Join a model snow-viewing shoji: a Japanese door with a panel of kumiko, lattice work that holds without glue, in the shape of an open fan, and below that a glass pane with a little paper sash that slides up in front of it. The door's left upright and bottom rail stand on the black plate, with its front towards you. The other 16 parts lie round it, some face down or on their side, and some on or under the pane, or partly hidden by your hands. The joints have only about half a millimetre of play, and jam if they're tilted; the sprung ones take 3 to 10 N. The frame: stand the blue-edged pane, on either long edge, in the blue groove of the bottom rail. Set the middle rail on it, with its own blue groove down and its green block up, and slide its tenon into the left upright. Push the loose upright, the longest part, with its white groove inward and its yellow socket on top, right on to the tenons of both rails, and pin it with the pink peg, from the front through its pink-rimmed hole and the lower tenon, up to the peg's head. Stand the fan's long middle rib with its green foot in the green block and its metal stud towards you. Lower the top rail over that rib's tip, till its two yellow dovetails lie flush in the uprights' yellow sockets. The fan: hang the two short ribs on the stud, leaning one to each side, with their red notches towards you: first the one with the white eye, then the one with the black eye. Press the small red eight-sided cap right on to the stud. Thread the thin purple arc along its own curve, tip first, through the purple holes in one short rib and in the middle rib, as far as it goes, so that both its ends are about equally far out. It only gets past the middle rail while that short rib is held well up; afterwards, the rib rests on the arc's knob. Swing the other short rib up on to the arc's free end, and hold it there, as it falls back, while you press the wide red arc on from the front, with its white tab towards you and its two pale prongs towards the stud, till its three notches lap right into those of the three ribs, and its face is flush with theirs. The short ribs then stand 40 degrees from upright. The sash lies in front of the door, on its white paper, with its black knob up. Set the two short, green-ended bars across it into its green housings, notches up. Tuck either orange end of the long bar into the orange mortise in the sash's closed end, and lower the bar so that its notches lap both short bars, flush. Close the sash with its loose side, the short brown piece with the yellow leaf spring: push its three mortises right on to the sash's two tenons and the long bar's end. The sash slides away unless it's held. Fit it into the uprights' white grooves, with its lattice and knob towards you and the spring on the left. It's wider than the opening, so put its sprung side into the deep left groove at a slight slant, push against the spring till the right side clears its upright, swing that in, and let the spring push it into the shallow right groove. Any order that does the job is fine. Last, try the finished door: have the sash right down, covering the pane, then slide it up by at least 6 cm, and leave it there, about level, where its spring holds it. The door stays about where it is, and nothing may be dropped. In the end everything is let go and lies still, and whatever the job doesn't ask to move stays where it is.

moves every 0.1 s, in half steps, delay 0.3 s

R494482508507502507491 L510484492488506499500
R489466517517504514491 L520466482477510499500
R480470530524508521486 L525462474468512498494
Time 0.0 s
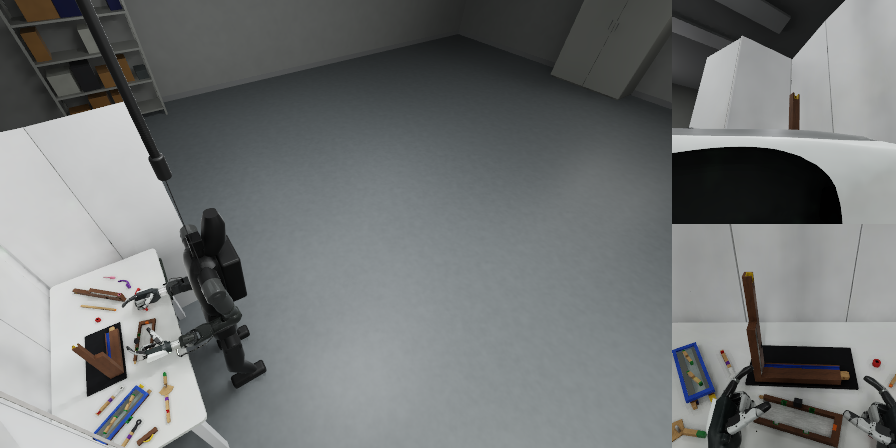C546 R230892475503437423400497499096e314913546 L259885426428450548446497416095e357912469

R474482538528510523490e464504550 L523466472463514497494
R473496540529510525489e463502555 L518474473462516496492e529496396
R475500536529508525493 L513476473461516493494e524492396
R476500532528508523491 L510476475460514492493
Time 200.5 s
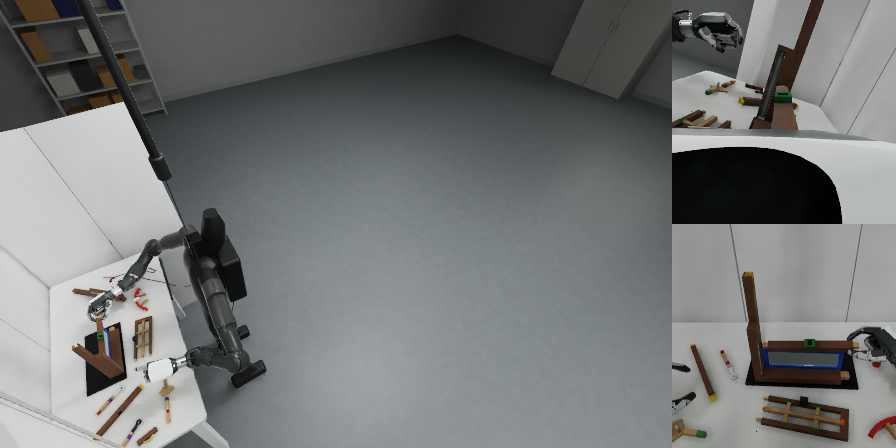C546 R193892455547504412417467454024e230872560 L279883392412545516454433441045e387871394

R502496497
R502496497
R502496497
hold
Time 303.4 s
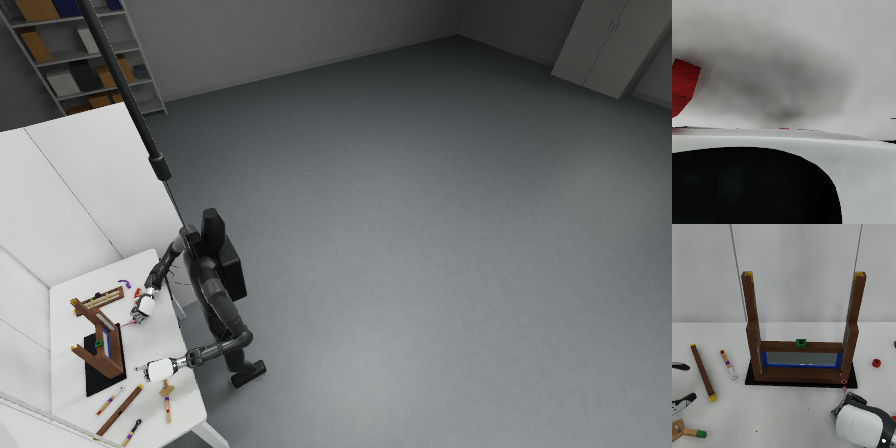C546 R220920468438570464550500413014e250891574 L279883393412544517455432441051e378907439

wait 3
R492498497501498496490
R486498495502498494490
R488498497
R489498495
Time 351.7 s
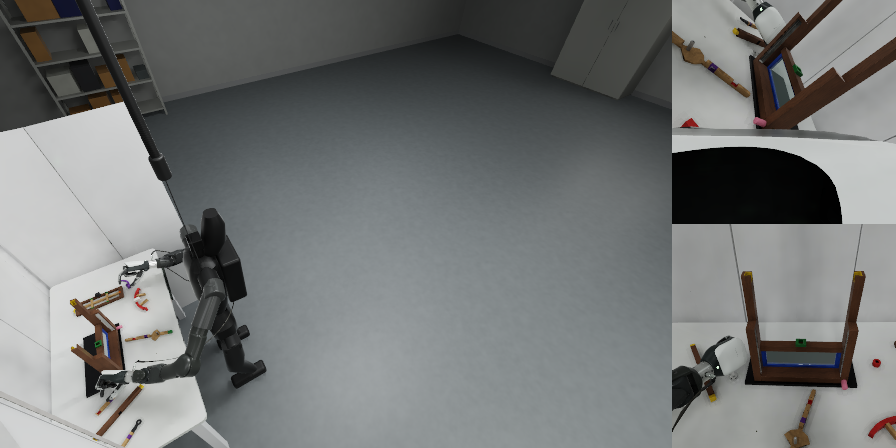C546 R209885505497526404432429482044e285901588 L232914369460550423411499546025e335868389

hold
hold
L499516494
L497526491
L496530492
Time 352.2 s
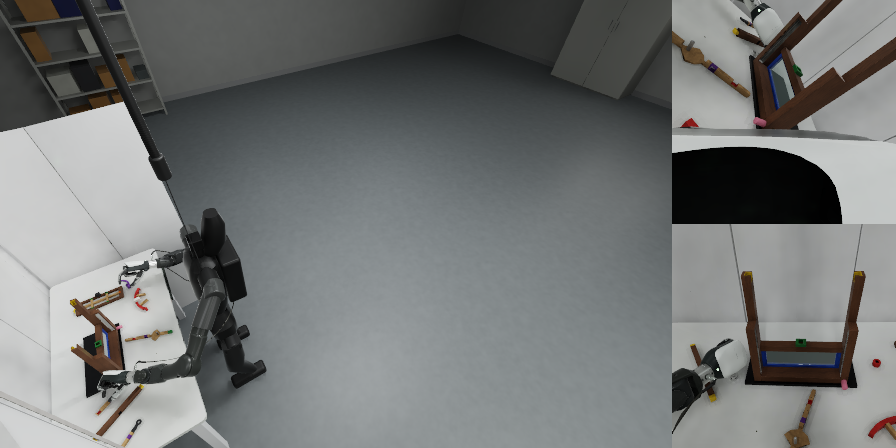C546 R209885505497526404432429482044e285901588 L233915370460550423411500546025e335869390

L495524497
L494518498e497528519
L495516497e497528519
L498522499
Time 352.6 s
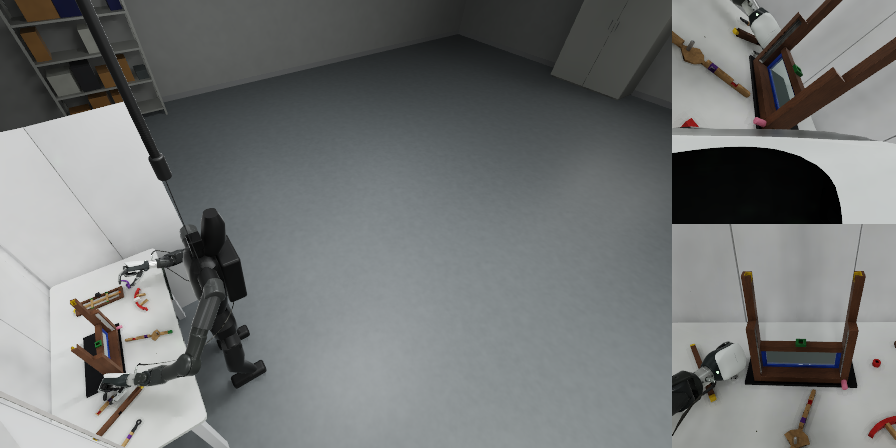C546 R209885505497526404432429483044e285901588 L232920367461551423411501546025e333872391

L498522499503500499492
L495516497500500500492
L493510496
L495504497
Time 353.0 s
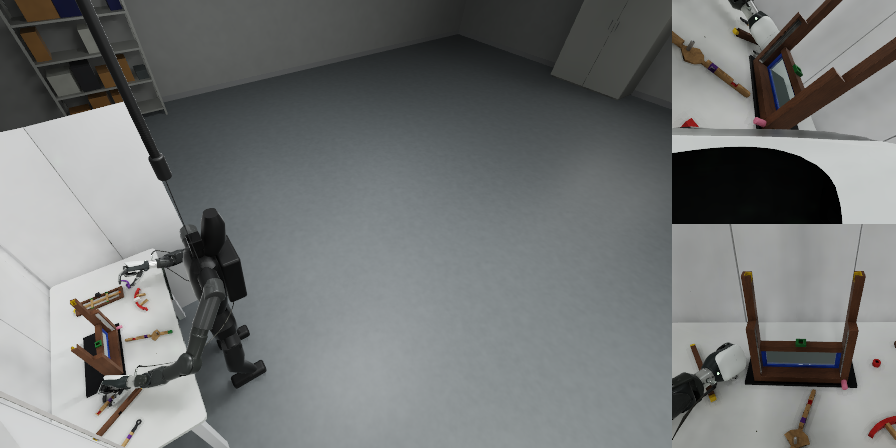C546 R209885505497526404432429482044e285901588 L232922366461550423411500546025e332875394

hold
hold
hold
L501504503500500500479
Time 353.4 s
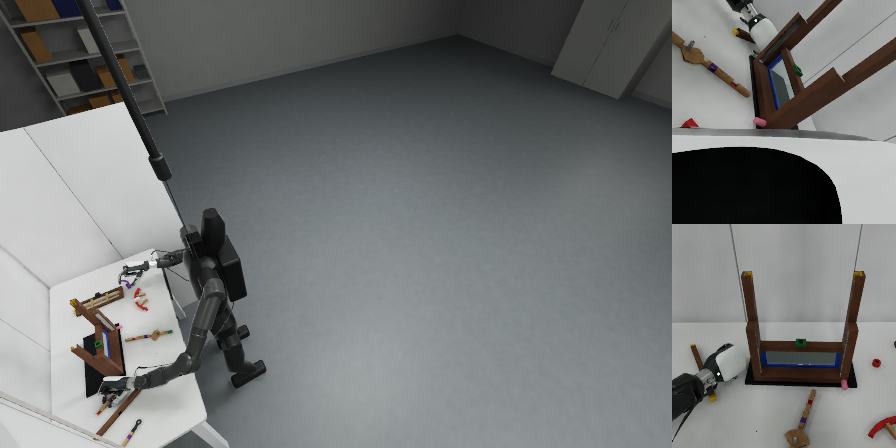C546 R209885505497526404432429482044e285901588 L231923365461550423411500545024e331876395

L501502503501500498479
L499502504503502499493
L501502503500502500493e504508505
L501502503500500500493e504508505
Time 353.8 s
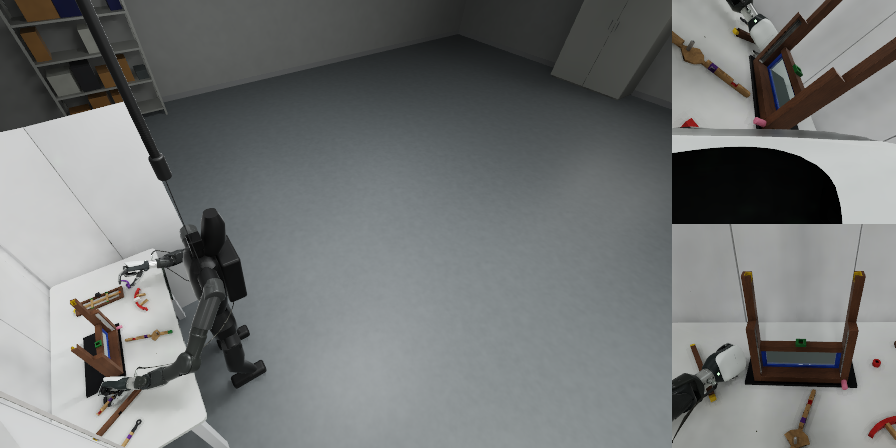C546 R209885505497526404432429483044e285901588 L231923365461549422411500545011e331876395

L501502503
hold
hold
hold
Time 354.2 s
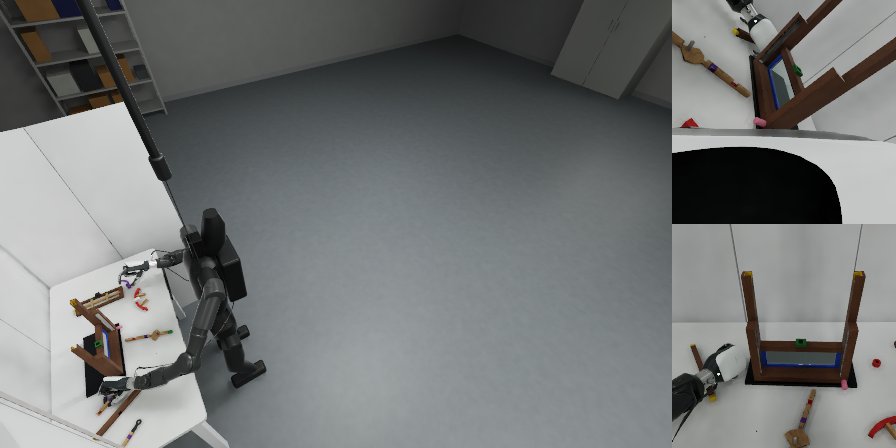C546 R209885505497526404432429482044e285901588 L231923365461549423411500545011e331876395

R505488479503494507500 L500484500
R509478458506488516500 L499468497
R513474448512482522500 L511442495502500504493
R512474453513482523500 L522420488503496507493
R508484470510488517500 L521430483500496507493
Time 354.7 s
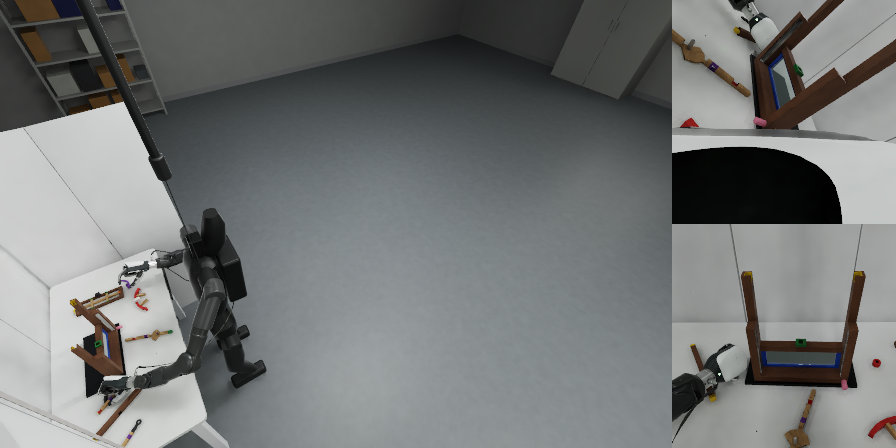C546 R209884502499528404435426479044e283901588 L230923368460551424412500547011e333875394

R507488478510490517500 L532436488502496511493
R508494481512490518500 L544436496507494514493
R508492481514488519500 L552436499509492516493e571500488
R507494483515488517500 L554434498512492515493e572500490
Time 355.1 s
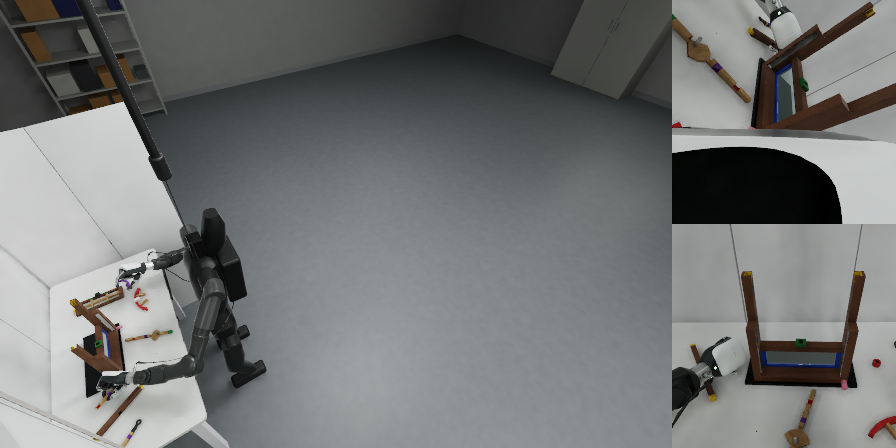C546 R212880495503535406448421469045e277900587 L233912369458552426411495546011e340872390

R506494487514490519500 L556438506514494512493
R505496489514490519500 L554446510512494511493
R505496489514490519500 L553444511512494508493
R504492491514490519500 L552440516513494509493
